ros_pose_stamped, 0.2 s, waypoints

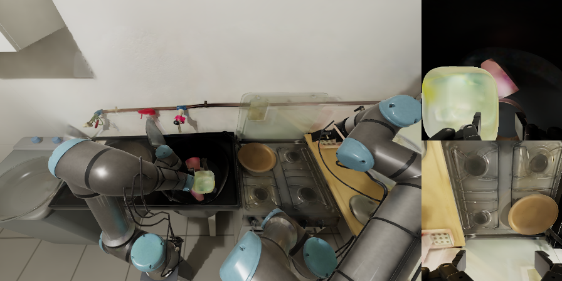R 369 -372 441, 49 -3 -87, 2 100 -2, 87. L 423 235 7, 4 -30 -95, -7 95 -31, 48. Camera -106 58 970, 66 4 -75, 3 -100 -2
right_pose: {position: {x: 0.3690, y: -0.3725, z: 0.4408}, orientation: {x: 0.007, y: 0.967, z: -0.013, w: 0.253}}
right_gripper: {position: 0.0873}
left_pose: {position: {x: 0.4230, y: 0.2346, z: 0.0066}, orientation: {x: -0.037, y: 0.987, z: -0.154, w: 0.016}}
left_gripper: {position: 0.0476}

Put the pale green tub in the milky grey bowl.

left_pose: {position: {x: 0.4258, y: 0.2275, z: -0.0147}, orientation: {x: -0.039, y: 0.987, z: -0.157, w: 0.008}}
left_gripper: {position: 0.0402}
